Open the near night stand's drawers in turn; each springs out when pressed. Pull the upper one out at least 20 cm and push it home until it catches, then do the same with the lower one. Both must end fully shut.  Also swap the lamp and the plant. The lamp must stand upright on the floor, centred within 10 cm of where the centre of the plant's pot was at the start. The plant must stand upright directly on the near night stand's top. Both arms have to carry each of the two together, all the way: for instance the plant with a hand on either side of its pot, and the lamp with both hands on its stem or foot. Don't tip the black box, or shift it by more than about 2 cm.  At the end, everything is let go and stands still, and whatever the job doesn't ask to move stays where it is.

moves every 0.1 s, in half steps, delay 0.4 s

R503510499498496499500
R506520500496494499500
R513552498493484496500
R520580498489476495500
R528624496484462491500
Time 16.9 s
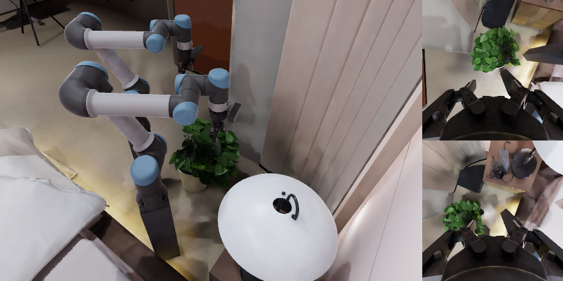C546 R509703457499600501463501407084 L470701573501600498459499409085

R535658496478452489500
R541686496474444488500
R545706497470438489500
R547714498469436490500
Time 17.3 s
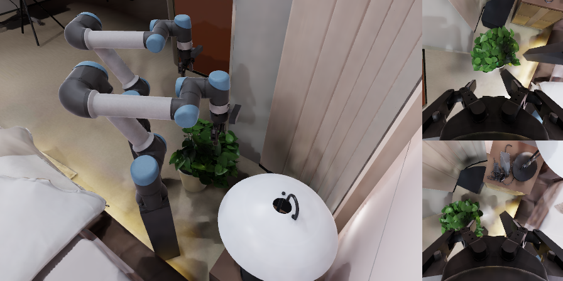C546 R510707457501600499468499405084 L470701573501600498459499409085

R547720498468436490500
R545718497469438492480
R543716497470442495480
R540712498470444495461
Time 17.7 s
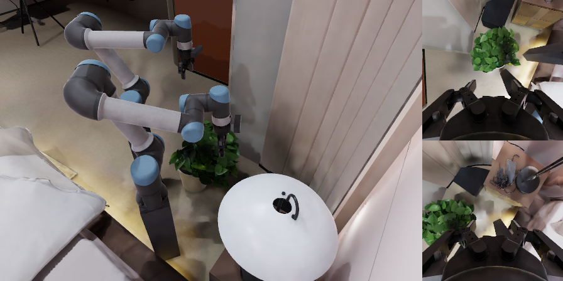C546 R516728456508599490489491401084 L470701573501600498459499409085

R539708497471448497461
R537702497470450495460
R537698497470452495464
R533692496469456492460
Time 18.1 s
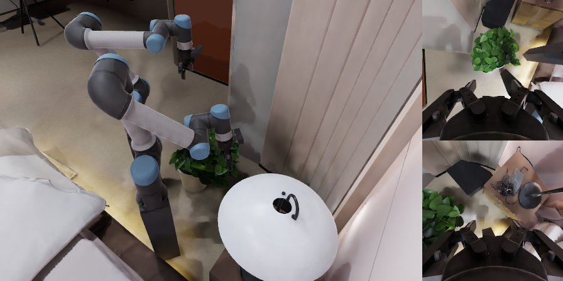C546 R523754456516597480513478403080 L470701573501600498459499409085

R531688495468458490468
R529686494466458487460
R527686494466460483468
R531694495462458480479
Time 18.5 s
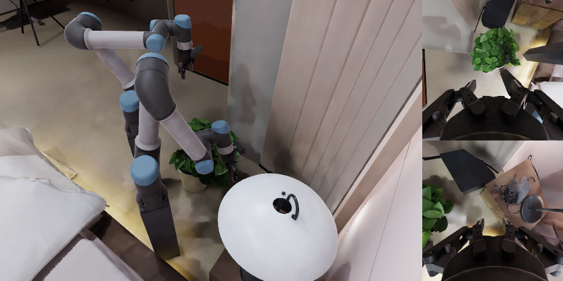C546 R529778455524593473532466412042 L470701573501600498459499409085

R535702494460456479485
R537708495458456479494
R537710495458458481500
R533692494463462484500
